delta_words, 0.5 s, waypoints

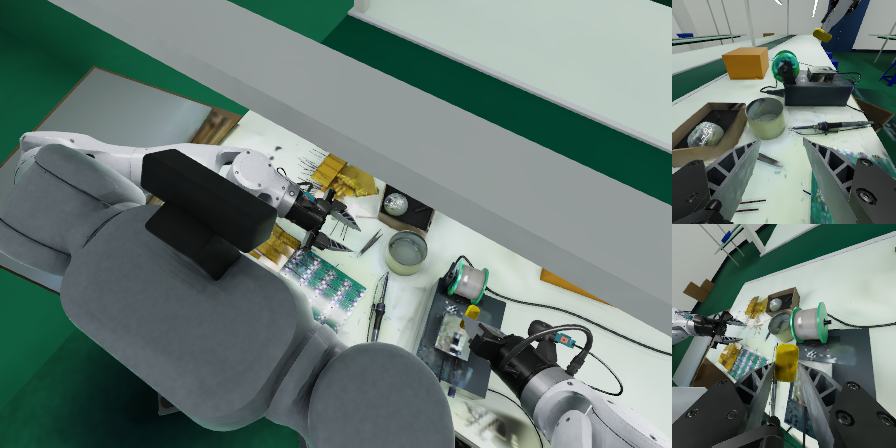R 232 631 107, -27 68 68, 84 51 -17, 25. L 33 724 295, 82 48 -30, -35 0 -94, 49. Camera 820, 0 91 42, 100 0 0

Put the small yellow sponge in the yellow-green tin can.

R left 45 up 3 away 131 tipnear 15 cw 11 tipleft 14 close 12 L left 1 away 1 tipaway 0 open 1
